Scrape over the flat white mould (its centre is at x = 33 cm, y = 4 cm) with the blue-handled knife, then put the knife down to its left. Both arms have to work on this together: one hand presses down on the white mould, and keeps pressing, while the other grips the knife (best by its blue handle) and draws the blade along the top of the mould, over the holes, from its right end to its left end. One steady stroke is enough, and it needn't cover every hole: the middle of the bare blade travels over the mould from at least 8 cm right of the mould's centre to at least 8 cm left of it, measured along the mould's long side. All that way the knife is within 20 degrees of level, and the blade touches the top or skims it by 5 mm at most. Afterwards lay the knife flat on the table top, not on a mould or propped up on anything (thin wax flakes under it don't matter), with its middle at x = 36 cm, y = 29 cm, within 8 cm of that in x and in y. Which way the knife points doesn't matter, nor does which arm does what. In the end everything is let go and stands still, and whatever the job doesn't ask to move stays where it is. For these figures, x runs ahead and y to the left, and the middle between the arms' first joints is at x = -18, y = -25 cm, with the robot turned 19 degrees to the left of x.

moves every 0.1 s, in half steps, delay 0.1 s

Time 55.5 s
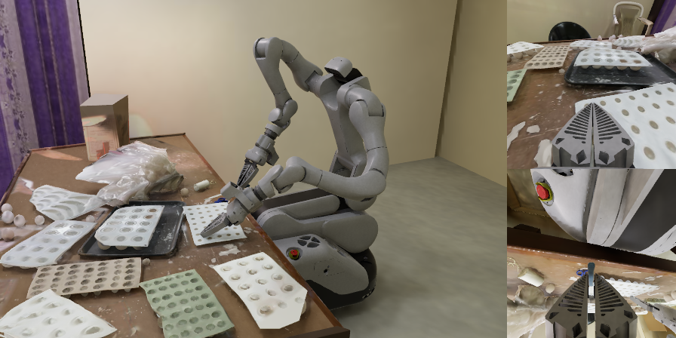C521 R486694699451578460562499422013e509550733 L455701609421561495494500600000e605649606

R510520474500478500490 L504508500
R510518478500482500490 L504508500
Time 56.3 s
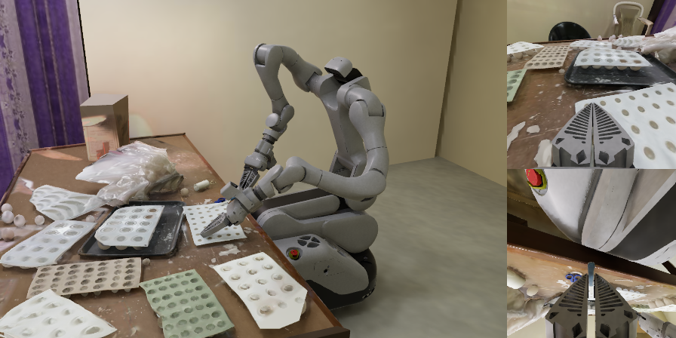C521 R487699696456578455570499428013e508556730 L455701609421561495494500600000e605649606

R500512500 L506510499
R502510499 L504510500
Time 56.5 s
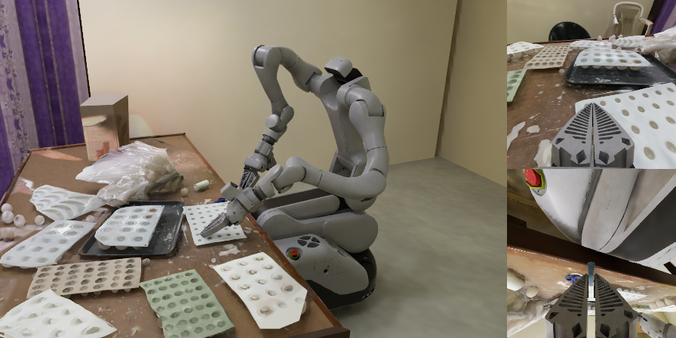C521 R487700696455577455570498428013e507557730 L455701609421561495494500600000e605649606

R502506499 L504510500
L506510499
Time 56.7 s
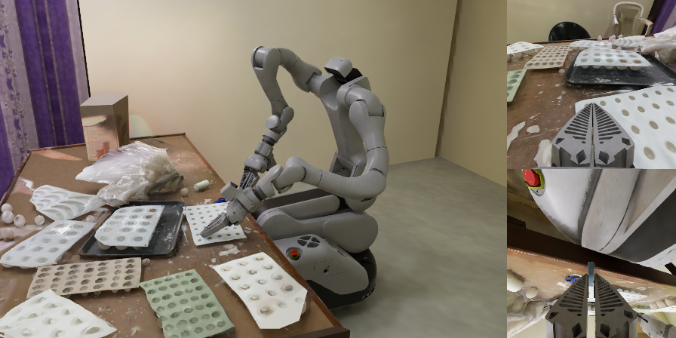C521 R487700696455577455570498428013e507558730 L455701609421561495494500600000e605649606

L506510499
L506510499
L506510499
L504510500
L504510500
L506510499
R508502470 L506510499
R516504442 L506510499
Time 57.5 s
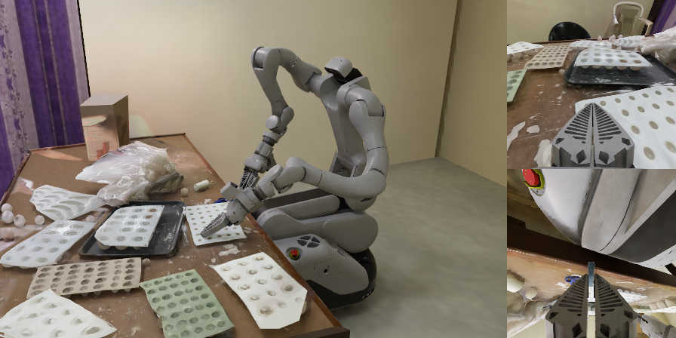C521 R489701692456578455570498429013e507558729 L455701609421561495494500600000e605649606

R517502429 L506510499
R513498431 L506510499
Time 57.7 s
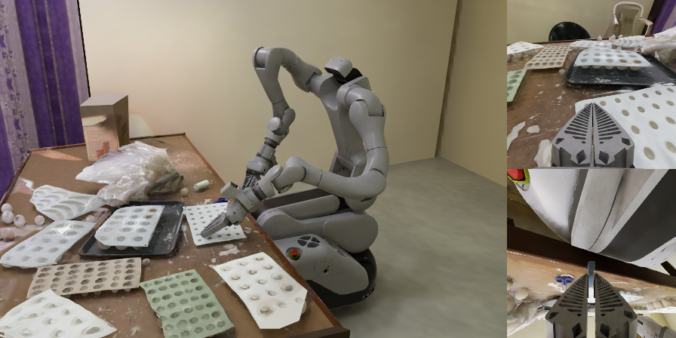C521 R491702684456578455570498429013e509558727 L455701609421561495494500600000e605649606

R513496431e502498499 L506510499
R514496433e495504504 L506510499
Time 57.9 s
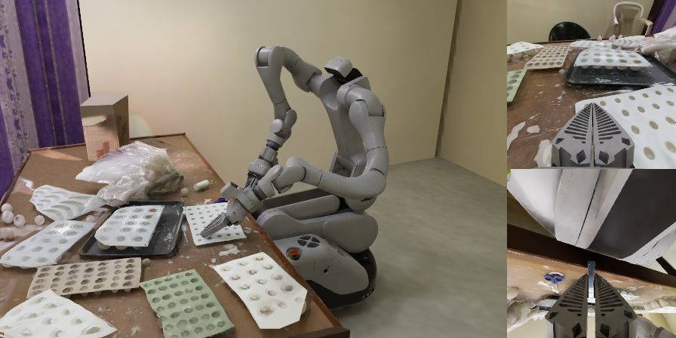C521 R493701679456578455570499429013e509558727 L455701609421561495494500600000e605649606

R515498430 L506510499
R519500430 L506510499
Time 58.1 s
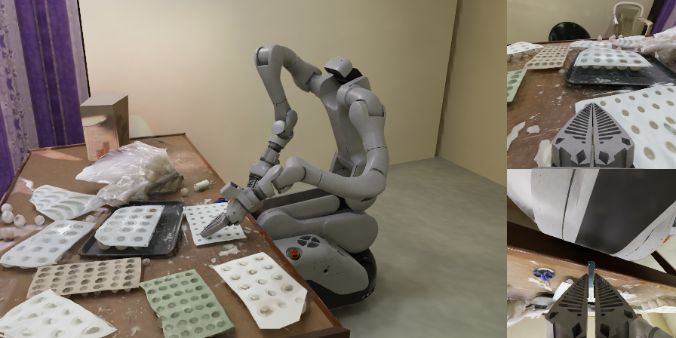C521 R494701672456577455570498429013e509559726 L455701609421561495494500600000e605649606

R517500431 L506510499
R516502434e488524499 L506510499
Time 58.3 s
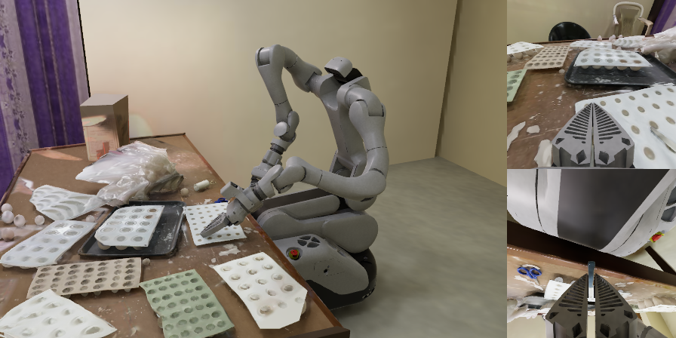C521 R497701663456577455570499429013e510560724 L455701609421561495494500600000e605649606

R516502434e482532504 L506510499
R518502433 L506510499
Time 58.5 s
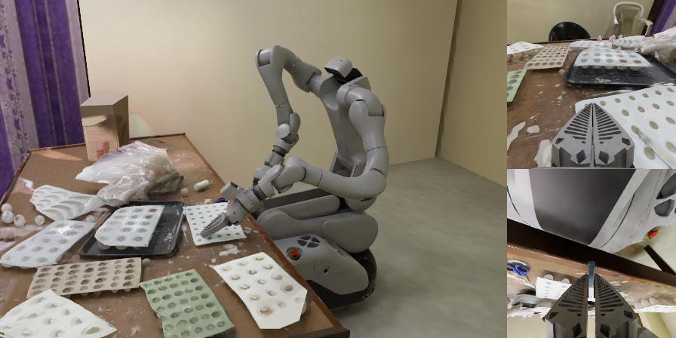C521 R499701656455577455570499429013e509563724 L455701609421561495494500600000e605649606

R520502432 L506510499
R520502432e493536490 L506510499
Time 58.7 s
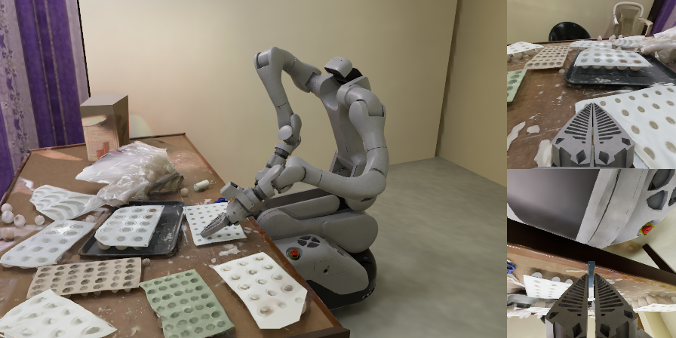C521 R501701649455577455570499429013e509566722 L455701609421561495494500600000e605649606

R521502434e489544494 L506510499
R520504432 L506510499
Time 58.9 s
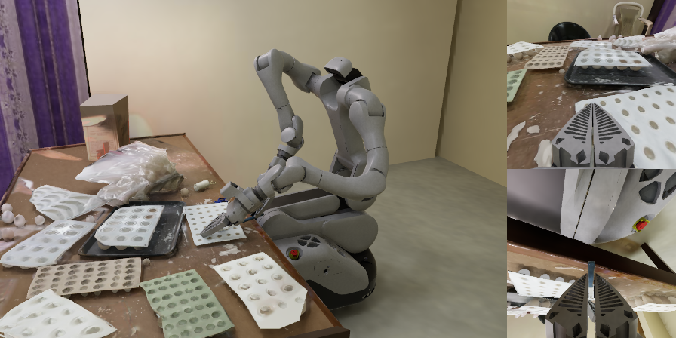C521 R502701642455577455570499429013e508570721 L455701609421561495494500600000e605649606

R512486440 L514478492
R508466448e490512507 L521446484
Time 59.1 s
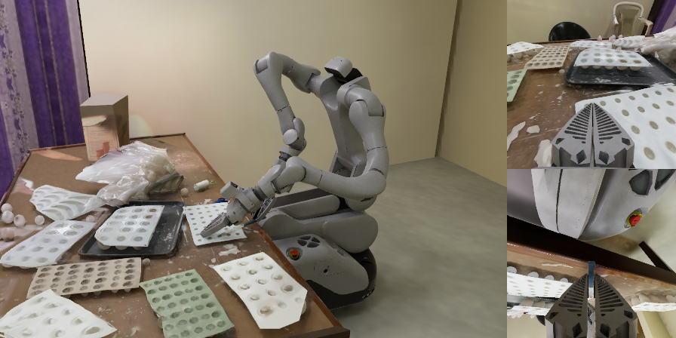C521 R504700637456577455570498429013e508571721 L456699609421562495494499600000e605648606

R499446444e487506515 L536420462
R495436434 L545412449e536452464
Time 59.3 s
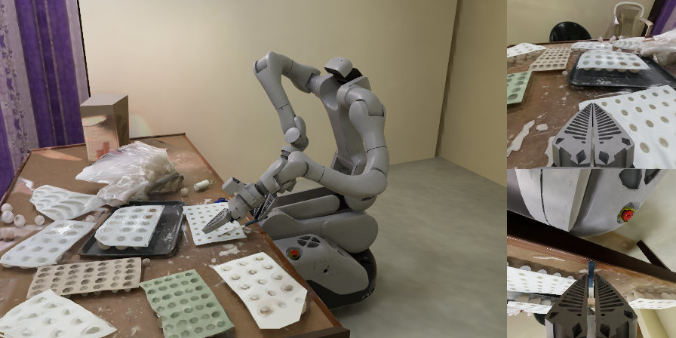C521 R504695631456578455570499429013e508572721 L458691605421561495493499600000e607646603

R496458456 L533452466e529460472
R492482488e497500503 L516490482
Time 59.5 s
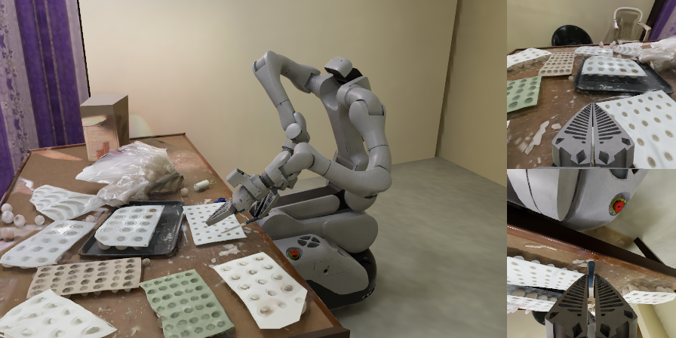C521 R505690626456577454570498429013e507571721 L462684601421561495494500600000e609643601

R495496502e494504505 L506504499
L503502501
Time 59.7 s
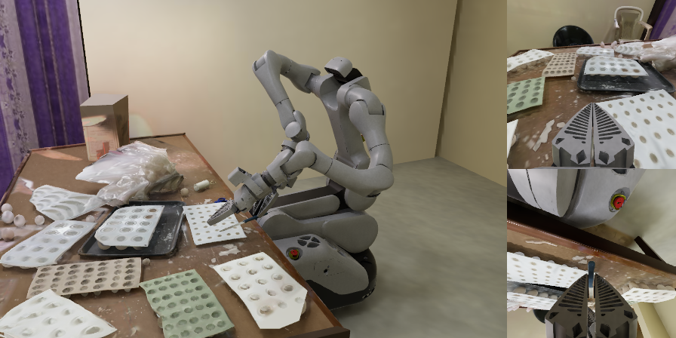C521 R504690626455577455570499428013e507572721 L462685601421561495494500600000e610641600

L504502500
L504502500
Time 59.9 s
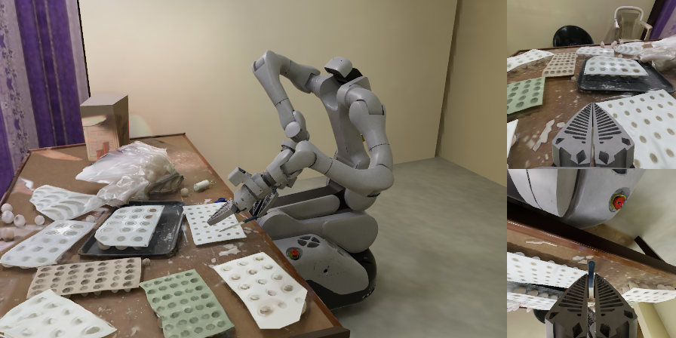C521 R504690626456578455570499428013e507572721 L462685601421562495494500600000e610642600

hold
hold
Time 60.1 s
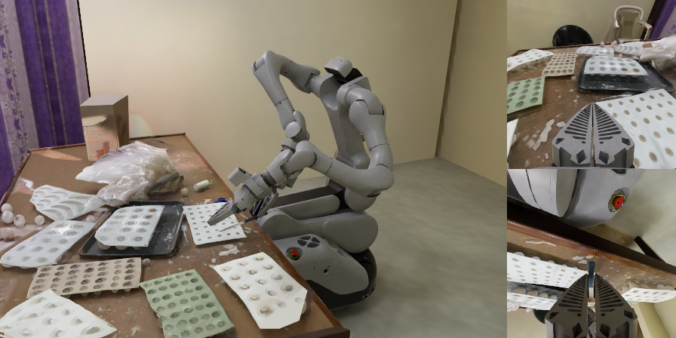C521 R503690625455577455570499428013e507572721 L463684600421562495493500600000e611641600

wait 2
R484500479 L511488480499498503500
R467500456500498500490 L520474461499494503500
R460504441 L527470453499494503500
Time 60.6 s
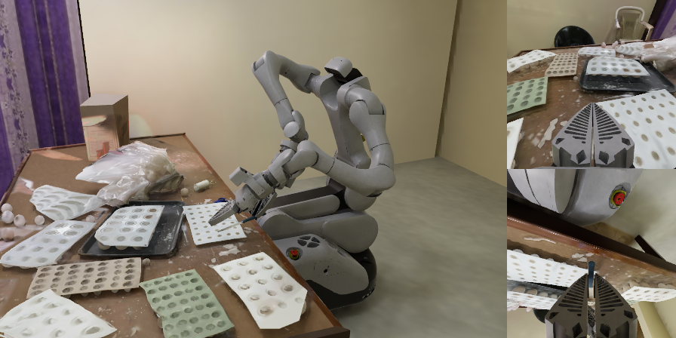C521 R500689621456577455570498429013e507573721 L464682597421561493492500600000e612641600

R459508442501496502490e488556499 L533472450501494502500e538462483
R461510447e485564500 L532476455501494502500e540456482
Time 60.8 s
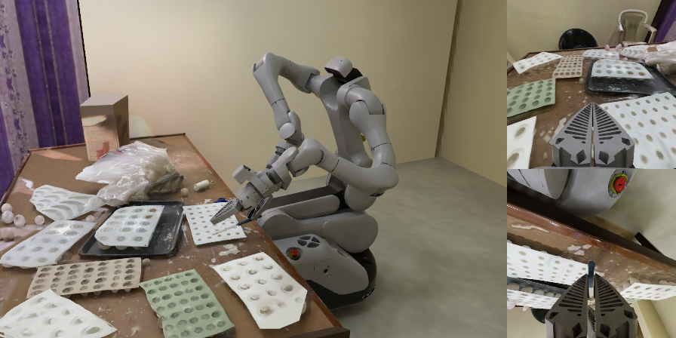C521 R496689615455577454572499430013e507577720 L468679593420560492490499599000e616638599

R461520452499500498490 L533478441496492502500
R460520445 L536482442499492503500
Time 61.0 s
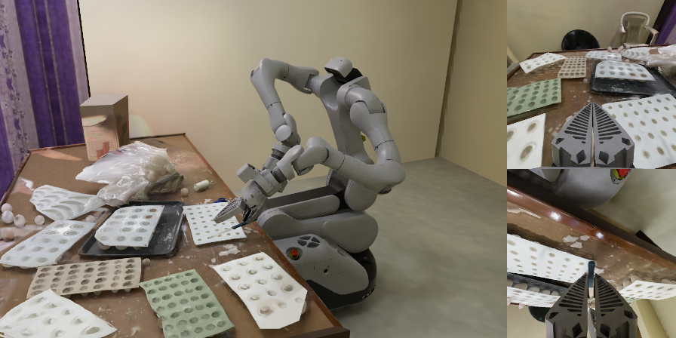C521 R491690609456577454571499430013e506583719 L472675584420559488486501599000e621634598

R465518446498496501490 L533482452499492503500
R466524447e510572487 L537488455499492503500
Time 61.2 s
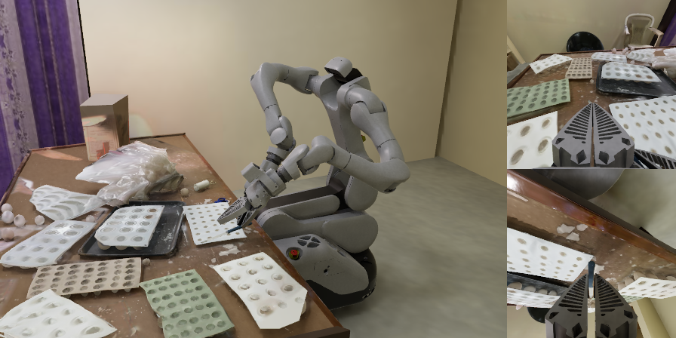C521 R488691604456576453572498430013e507587718 L474673580420558486484501599000e624633598

R466530447e511584486 L540490456500492504500e547476501
R469538461501500497490 L537496460501492502500e545474502
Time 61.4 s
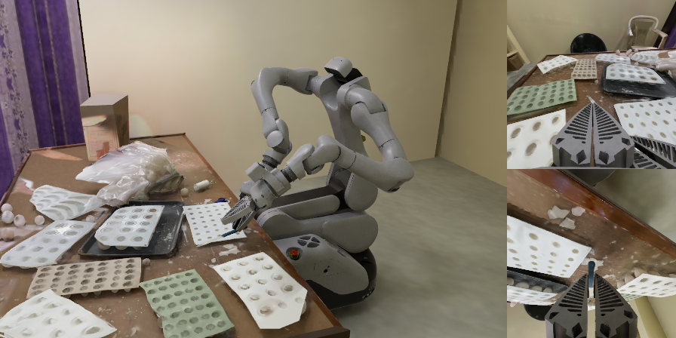C521 R483693599455576452572499431013e508593717 L478671576419556484480501598000e628632598

R487526471 L526504475
R492524477500496500490 L522502475501496502500
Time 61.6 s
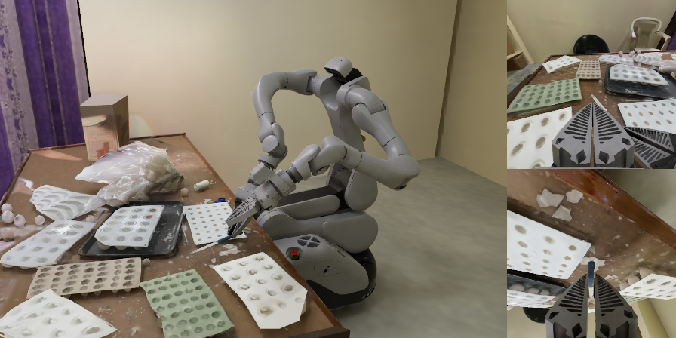C521 R481695596456576452572498431013e510598715 L481671573420557482479501598000e631630598

R492528482e515554495 L522500477499496503500
R491528484e514560498 L523504479499494503500
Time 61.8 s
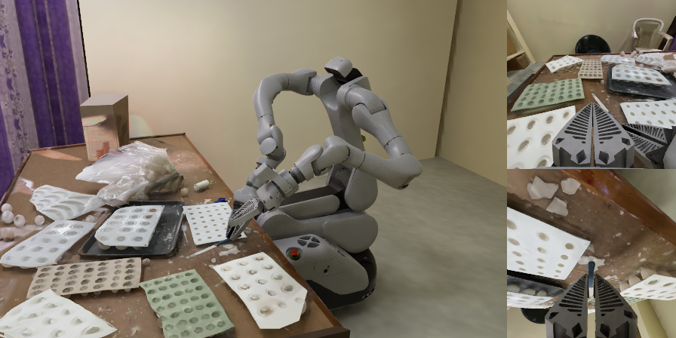C521 R480696593456575451574499433013e511602714 L483671570420556481477501597000e633630599

R493532494 L518502487
R495524494 L514502487501496502500
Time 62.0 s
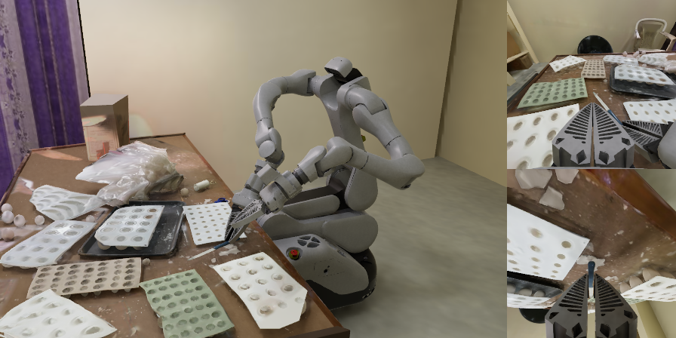C521 R478699593456576452573499432013e513607714 L485671569420556479476501597000e635630600

R501516488500498500490 L510500489
R501514493e511532500 L509498490
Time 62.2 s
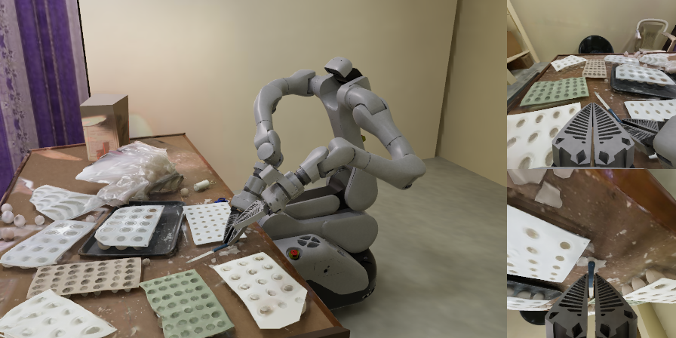C521 R478701591456576451573499432013e514609713 L487671568420556479475500597000e636630600

R499512494e510534502 L507498490499498503500
R498520501 L505500491
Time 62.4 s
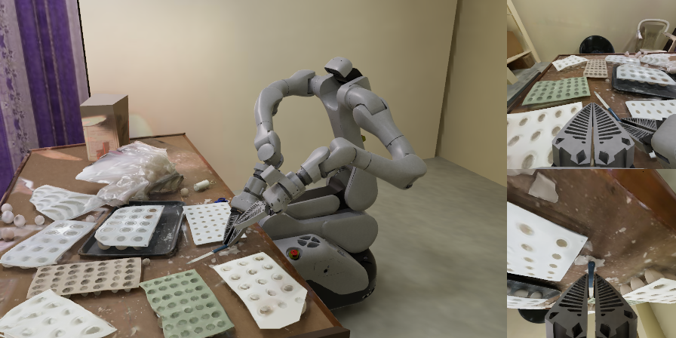C521 R478701590457575451574499433013e515611713 L488671566420555478474501597000e637631601

R497516497500500500490 L506500493e510494502
R501510493 L506498493501498502500
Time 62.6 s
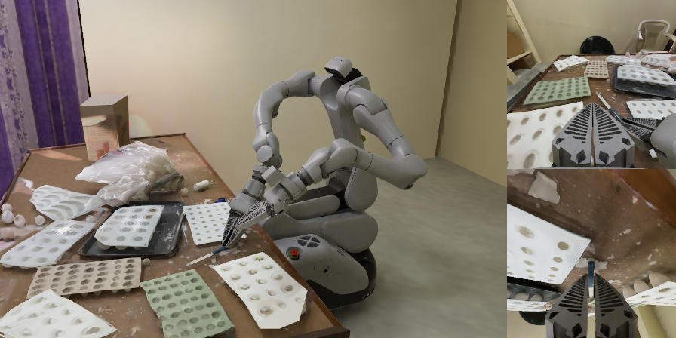C521 R477702590456576451574499432013e516613713 L488671566419555478474501596000e638630601

R503508497 L503500497
R504504498e504512500
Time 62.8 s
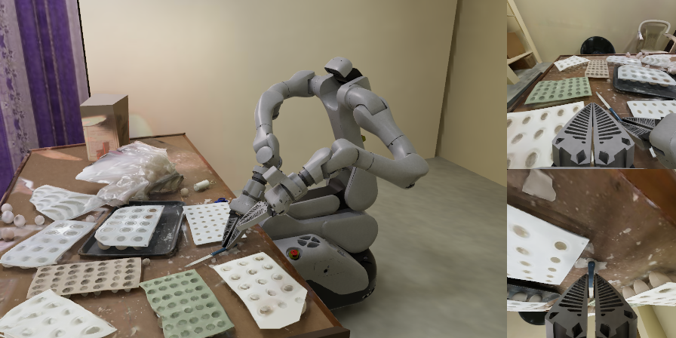C521 R477703590456575451574499432013e517614712 L489671566419555478473500596000e638630601

R504502498e503512501
R501506502
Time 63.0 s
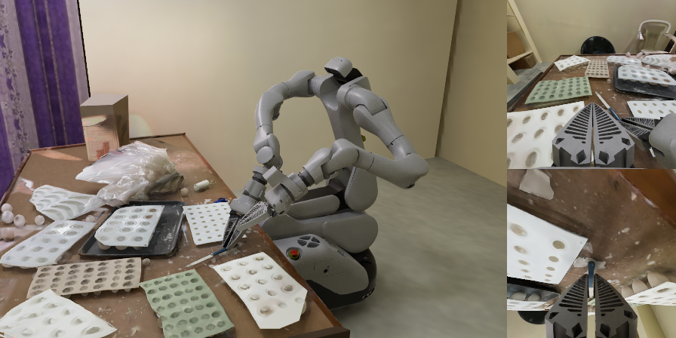C521 R477703589457575451574499433013e517615712 L489671566419555478473500596000e638630601

R499504503
R503504501
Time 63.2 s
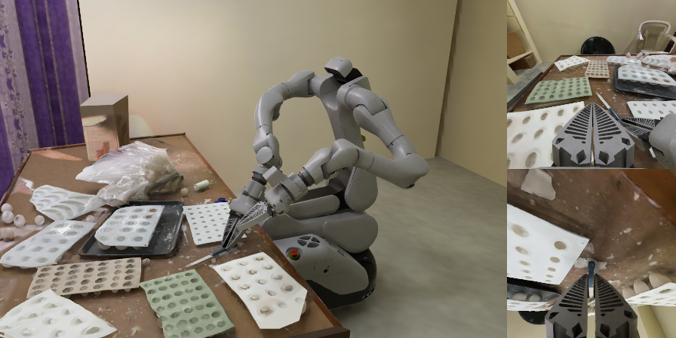C521 R477703590456575451574499433013e517615712 L489671566419555478473500596000e638630601

R504502498
hold
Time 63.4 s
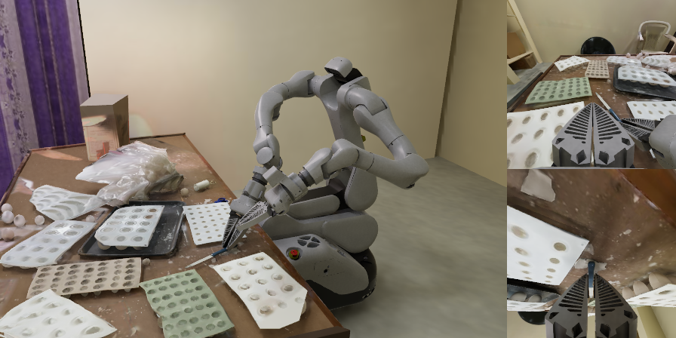C521 R477703590456575451574499433013e517615712 L488671566419554478473500596000e638630601

hold
hold
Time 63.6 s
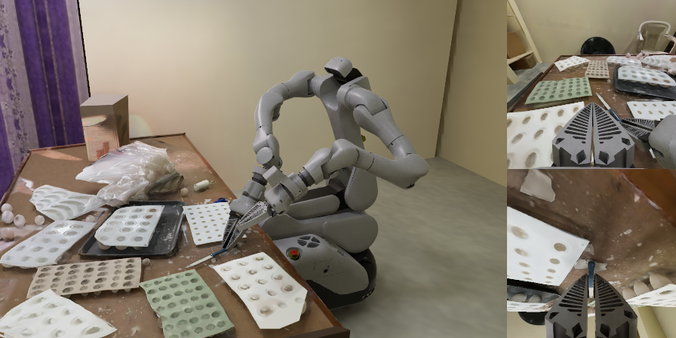C521 R477703590456576451574499433013e517615712 L488671565419554478473500596000e638630601

hold
R500496500500498500528
R500496500500500500528
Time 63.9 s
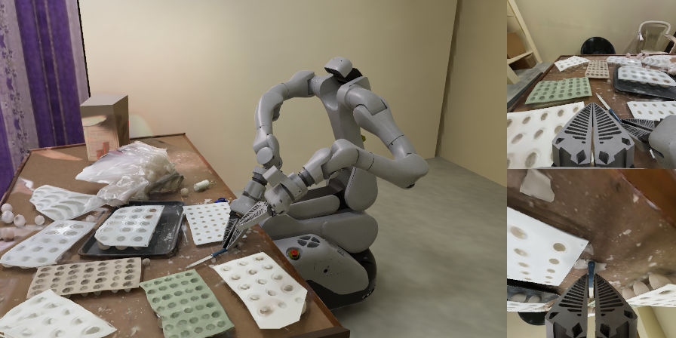C521 R478704590457576451574499433027e517615713 L488671565419554478473500596000e638630601

R504464509501500502523
R509434516
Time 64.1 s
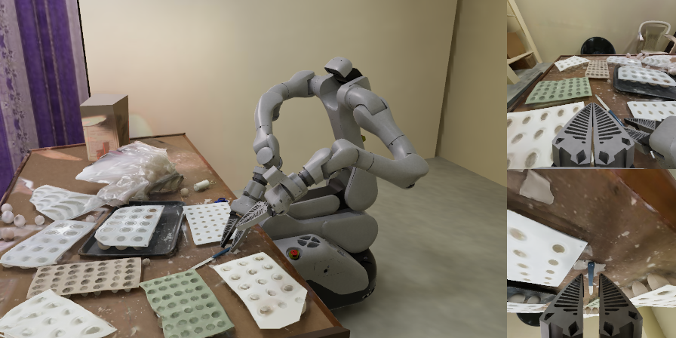C521 R480700591457576451575499434039e515612714 L488671565419554477473500596000e638630601

R509404520e452460530
R509390525e456460533
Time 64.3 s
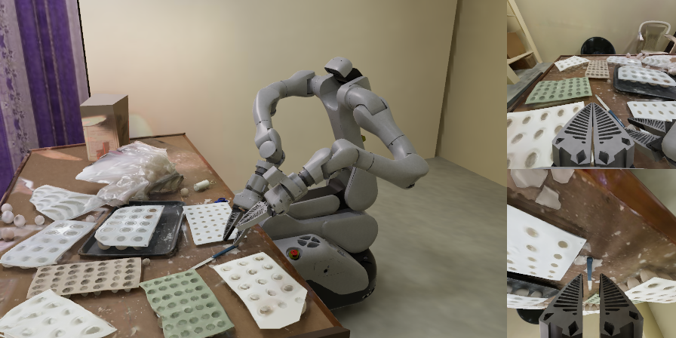C521 R482690592457576451575499433039e511609716 L488671565419554477473500596000e638630601

R501436522
R493478510
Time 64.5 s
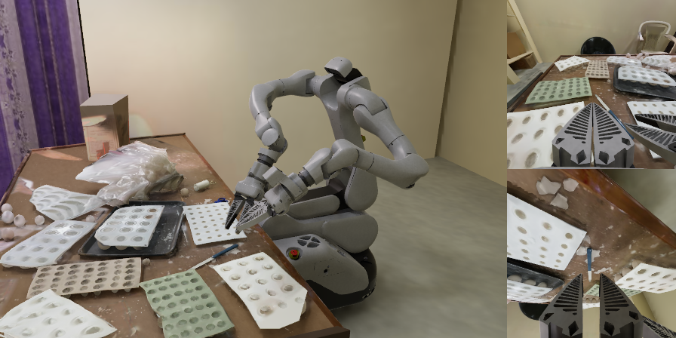C521 R482685594457575451575499433039e509608718 L488671565419554477473500596000e638630601

R495498504
R497498503
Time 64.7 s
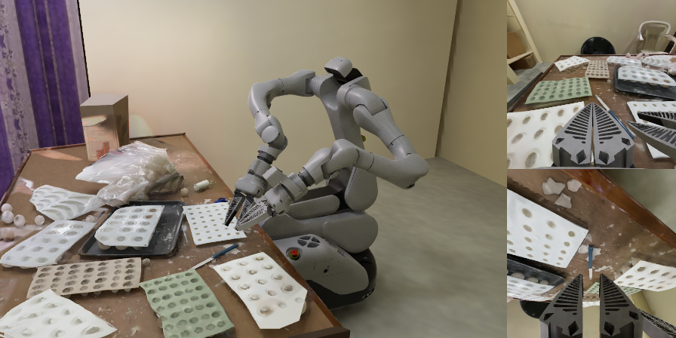C521 R482685594457575451575499433039e509607718 L488671565419554477473500596000e638630601

R497498503
R497498503
R496498502
hold
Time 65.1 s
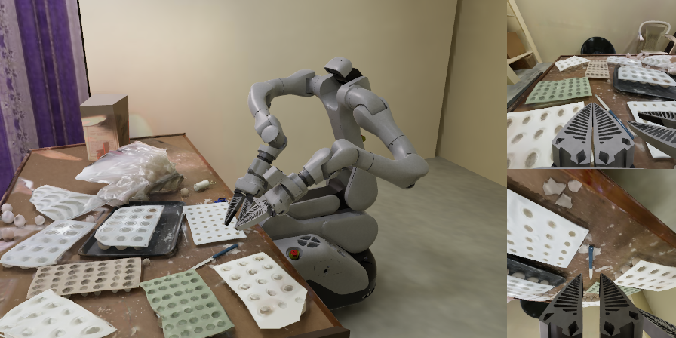C521 R482684594457575451574499433039e508607718 L488671565419554477473500596000e638630601

hold
hold
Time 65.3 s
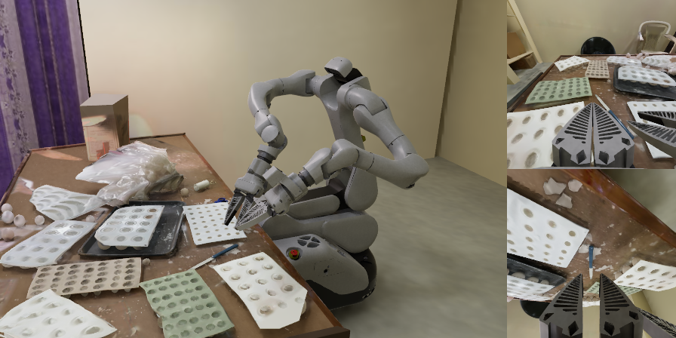C521 R482684594456575451574499433039e508607718 L488671565419554477473500596000e638630601

hold
hold
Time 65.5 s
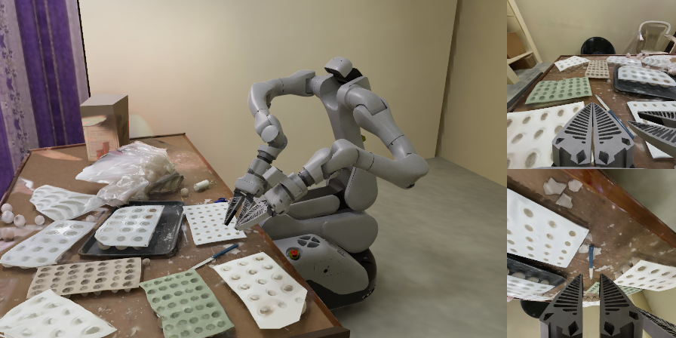C521 R481684594456575451574499433039e508607718 L488671565419554477473500596000e638630601

hold
hold
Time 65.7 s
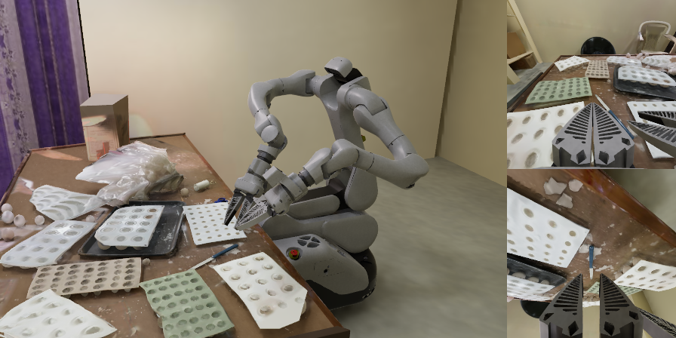C521 R481684594456575451574499433039e508606718 L488671565419554477473500596000e638630601

hold
hold
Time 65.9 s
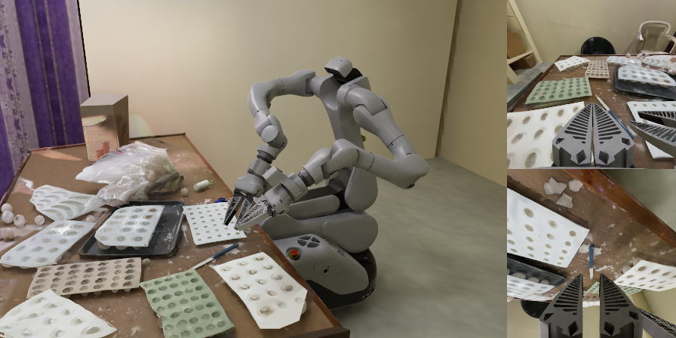C521 R481684594456575451574499433039e508606718 L488671565419554477473500596000e638630601

hold
hold
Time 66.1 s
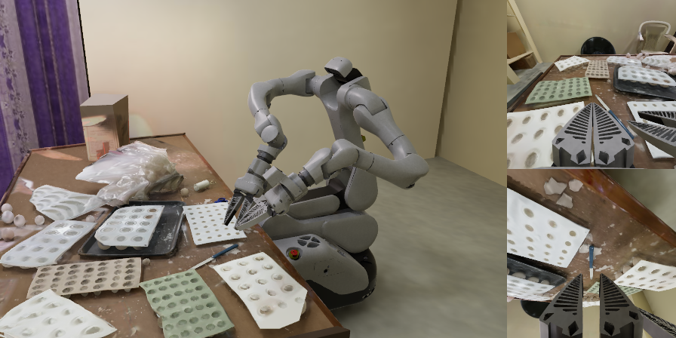C521 R481684594456575451574499433039e508606718 L488671565419554477473500596000e638630601

done
